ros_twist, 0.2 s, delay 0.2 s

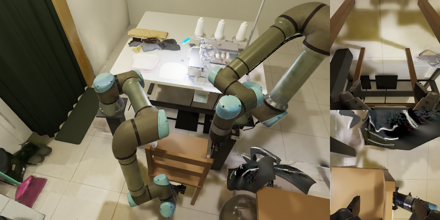R -318 -186 140, -1 0 -100, -99 15 1, 87. L -311 -32 -343, 70 -12 -70, 17 99 0, 88. Camera -765 -1 959, 63 5 -78, 8 -100 0

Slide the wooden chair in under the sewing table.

right_twist: {linear: {x: 0.000, y: 0.000, z: 0.000}, angular: {x: 0.00, y: 0.00, z: 0.00}}
right_gripper: {position: 0.087}
left_twist: {linear: {x: 0.044, y: -0.005, z: -0.003}, angular: {x: 0.00, y: 0.00, z: 0.00}}
left_gripper: {position: 0.088}
